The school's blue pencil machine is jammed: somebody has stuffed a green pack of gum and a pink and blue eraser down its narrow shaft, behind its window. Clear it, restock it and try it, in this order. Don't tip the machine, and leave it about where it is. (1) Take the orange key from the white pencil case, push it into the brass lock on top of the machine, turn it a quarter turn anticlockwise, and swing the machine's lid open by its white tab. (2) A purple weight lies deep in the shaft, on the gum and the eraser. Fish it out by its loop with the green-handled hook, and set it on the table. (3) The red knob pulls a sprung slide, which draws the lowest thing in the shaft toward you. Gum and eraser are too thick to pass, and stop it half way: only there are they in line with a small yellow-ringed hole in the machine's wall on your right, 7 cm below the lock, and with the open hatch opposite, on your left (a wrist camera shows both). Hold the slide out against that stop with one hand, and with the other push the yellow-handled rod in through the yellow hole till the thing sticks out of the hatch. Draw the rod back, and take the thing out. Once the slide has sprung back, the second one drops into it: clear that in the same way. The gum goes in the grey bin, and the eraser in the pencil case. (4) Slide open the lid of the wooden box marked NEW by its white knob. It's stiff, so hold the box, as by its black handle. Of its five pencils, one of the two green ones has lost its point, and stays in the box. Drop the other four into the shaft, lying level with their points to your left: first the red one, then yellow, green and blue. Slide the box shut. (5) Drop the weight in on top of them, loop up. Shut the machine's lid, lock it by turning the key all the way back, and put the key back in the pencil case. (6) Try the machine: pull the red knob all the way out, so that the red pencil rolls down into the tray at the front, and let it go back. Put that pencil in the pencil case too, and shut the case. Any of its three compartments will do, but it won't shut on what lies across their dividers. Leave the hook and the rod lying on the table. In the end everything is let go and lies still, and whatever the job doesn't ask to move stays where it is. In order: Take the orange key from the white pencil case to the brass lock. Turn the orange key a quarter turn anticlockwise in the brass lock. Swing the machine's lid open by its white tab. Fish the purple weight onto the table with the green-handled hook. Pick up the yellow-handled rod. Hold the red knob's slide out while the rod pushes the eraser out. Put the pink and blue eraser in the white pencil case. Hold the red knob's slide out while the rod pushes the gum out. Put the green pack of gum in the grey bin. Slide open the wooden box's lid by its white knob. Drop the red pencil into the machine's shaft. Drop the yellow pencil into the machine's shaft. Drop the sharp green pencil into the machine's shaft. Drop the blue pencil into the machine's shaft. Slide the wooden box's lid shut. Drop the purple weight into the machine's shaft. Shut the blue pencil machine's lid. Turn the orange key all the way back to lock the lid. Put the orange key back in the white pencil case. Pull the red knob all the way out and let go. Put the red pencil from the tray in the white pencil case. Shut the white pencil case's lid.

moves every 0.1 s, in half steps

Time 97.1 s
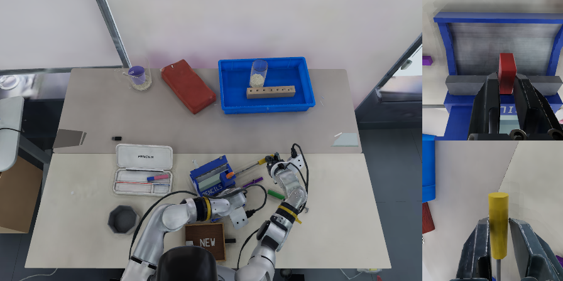C565 R550751353480571568533570437015e544723283 L511751314490598519411500454012e475691291

R492500497 L502502496
R492500497 L502502496
R494498498 L502502496
R496498498 L502502496
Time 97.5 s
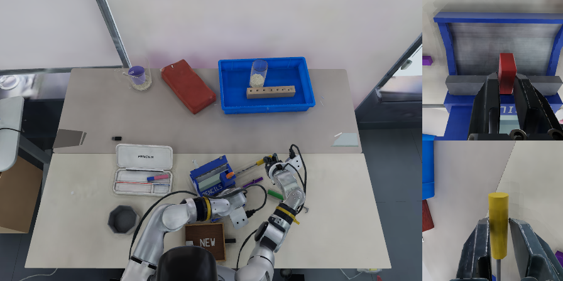C565 R549752353480571568533570437015e543724282 L511751314490598519411500454012e475691291

R494498498 L502502496
R494498496 L502502496
R490500495 L502502496
R488498493 L502500496
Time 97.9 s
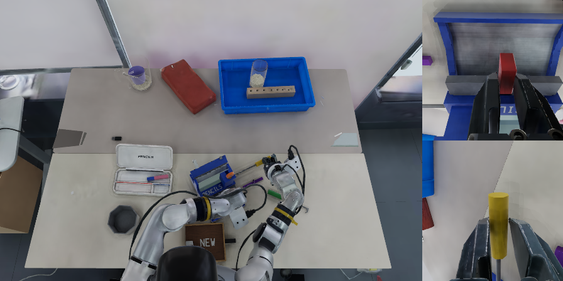C565 R548752352480571568533570437015e542725281 L511751314490598519411500454012e475691291

R488498495 L502500496
R488496495 L502502496
R488498493 L502502496
R488500493 L502502496
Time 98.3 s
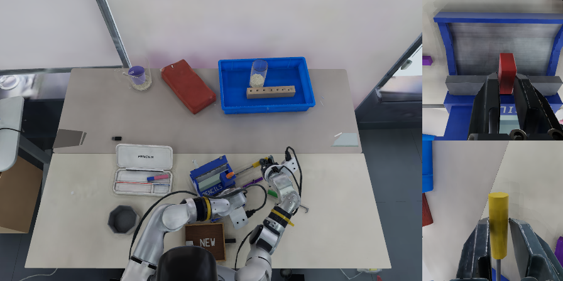C565 R545752351480571568533570437015e540727280 L511751314490598519411500454012e475691291

R488498495 L502502496
R488498495 L502502496
R486500493 L502502496
R488498493 L502502496
